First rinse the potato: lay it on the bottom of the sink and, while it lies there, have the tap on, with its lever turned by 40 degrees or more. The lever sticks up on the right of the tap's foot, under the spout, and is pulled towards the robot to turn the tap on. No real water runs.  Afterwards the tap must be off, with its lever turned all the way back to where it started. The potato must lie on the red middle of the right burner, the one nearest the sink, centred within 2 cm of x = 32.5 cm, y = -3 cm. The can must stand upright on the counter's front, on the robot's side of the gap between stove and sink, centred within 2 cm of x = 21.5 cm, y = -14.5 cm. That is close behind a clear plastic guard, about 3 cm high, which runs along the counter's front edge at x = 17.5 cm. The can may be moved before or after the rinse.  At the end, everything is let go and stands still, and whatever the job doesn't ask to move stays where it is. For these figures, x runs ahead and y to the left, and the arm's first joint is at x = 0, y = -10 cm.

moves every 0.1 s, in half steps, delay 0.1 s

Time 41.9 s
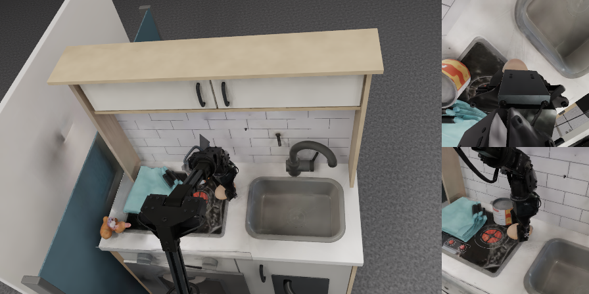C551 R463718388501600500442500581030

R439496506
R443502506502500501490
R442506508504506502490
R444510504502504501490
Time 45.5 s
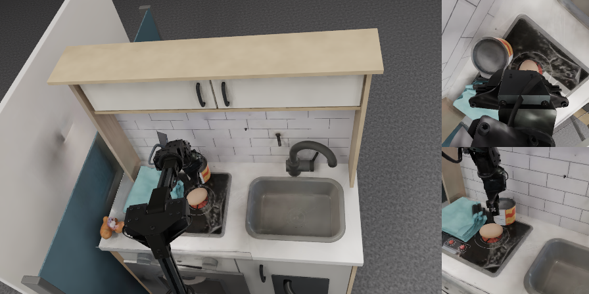C551 R445709397501599517452485586034

R509498524510502498494
R510498522510502498500
R512500518508502497500
R512498518506502496500
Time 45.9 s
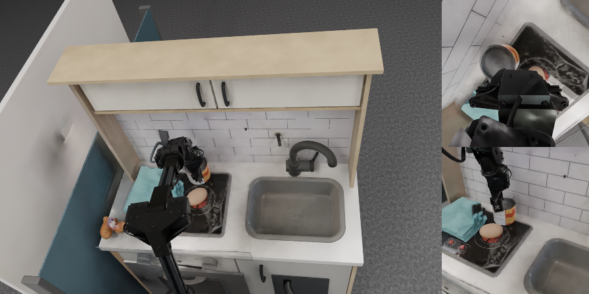C551 R446709400501598522453481586029

R510498517506504496500
R509498519508504497500
R508498512505502498500
R508498508
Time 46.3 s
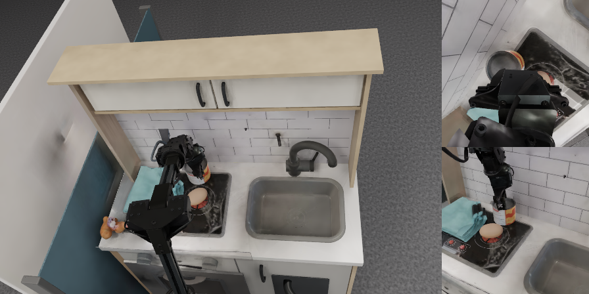C551 R447709403503597526455478586029

R507498505
R507498505
R507498503
R507498503
R503498503
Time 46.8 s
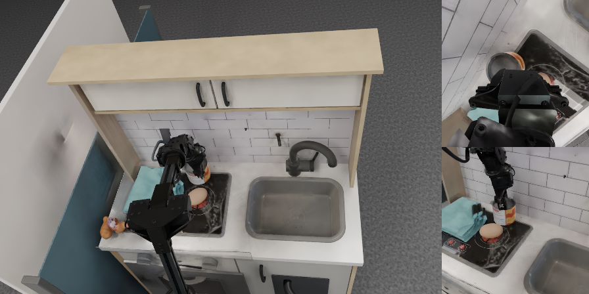C551 R447709404503596526455478586029

hold
hold
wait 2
R498512499497498501500
R496524498496498500500
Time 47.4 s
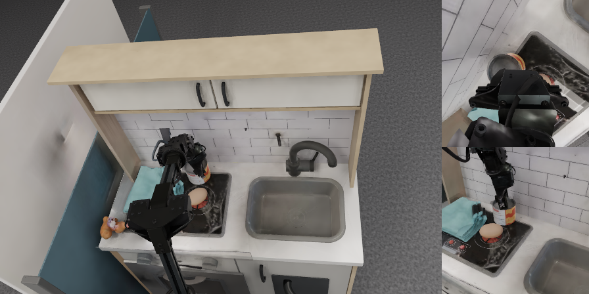C551 R447709404504596527455478586029

R496526498495500502500
R495520496
R497516497490498502500
R495516496486498503500
